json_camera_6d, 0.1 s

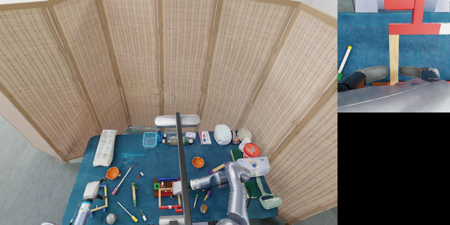R 67 553 1102, 1 92 39, -100 3 -4, 17, tips -10 101 114, -23 125 133, -28 81 85, -45 83 78, -63 85 73. L -399 480 1071, 50 32 80, -18 -87 46, 80, tips -1 75 138, 11 147 149, 16 84 79, 34 90 74, 51 88 66. Camera 1247, 0 -69 -72
{"right": {"position": [0.067, 0.553, 1.102], "rotation": [0.051, 0.391, -0.919, -0.999, 0.033, -0.041], "gripper": 0.017, "thumb": [-0.010, 0.101, 0.114], "index": [-0.023, 0.125, 0.133], "middle": [-0.028, 0.081, 0.085], "ring": [-0.045, 0.083, 0.078], "little": [-0.063, 0.085, 0.073]}, "left": {"position": [-0.399, 0.480, 1.071], "rotation": [-0.844, 0.380, 0.379, -0.185, -0.869, 0.460], "gripper": 0.080, "thumb": [-0.001, 0.075, 0.138], "index": [0.011, 0.147, 0.149], "middle": [0.016, 0.084, 0.079], "ring": [0.034, 0.090, 0.074], "little": [0.051, 0.088, 0.066]}}

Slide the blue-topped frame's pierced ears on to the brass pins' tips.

{"right": {"position": [0.067, 0.536, 1.095], "rotation": [0.053, 0.391, -0.919, -0.999, 0.032, -0.044], "gripper": 0.024, "thumb": [-0.010, 0.101, 0.114], "index": [-0.023, 0.125, 0.133], "middle": [-0.028, 0.081, 0.085], "ring": [-0.045, 0.083, 0.078], "little": [-0.063, 0.085, 0.073]}, "left": {"position": [-0.424, 0.488, 1.094], "rotation": [-0.846, 0.412, 0.337, -0.206, -0.837, 0.506], "gripper": 0.065, "thumb": [-0.001, 0.080, 0.135], "index": [0.012, 0.141, 0.149], "middle": [0.016, 0.084, 0.079], "ring": [0.034, 0.090, 0.074], "little": [0.051, 0.088, 0.066]}}
